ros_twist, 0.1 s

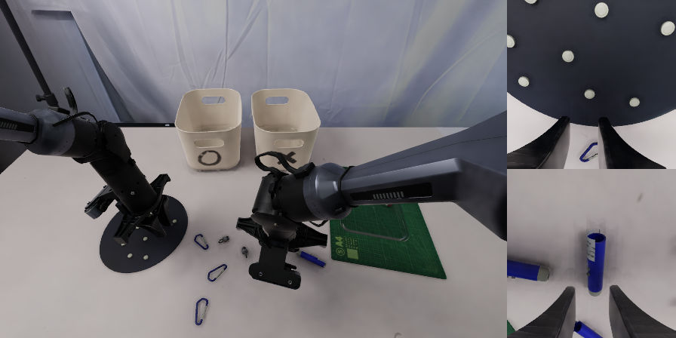R 264 -58 38, 31 -12 -94, 26 96 -4, 24. L 296 196 46, -7 -25 -97, 97 -22 -1, 22. Camera -9 1 493, 74 -1 -68, -1 -100 0

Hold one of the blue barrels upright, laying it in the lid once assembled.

right_twist: {linear: {x: 0.001, y: 0.004, z: -0.047}, angular: {x: 0.00, y: 0.00, z: 0.00}}
right_gripper: {position: 0.024}
left_twist: {linear: {x: 0.000, y: 0.000, z: 0.000}, angular: {x: 0.00, y: 0.00, z: 0.00}}
left_gripper: {position: 0.021}
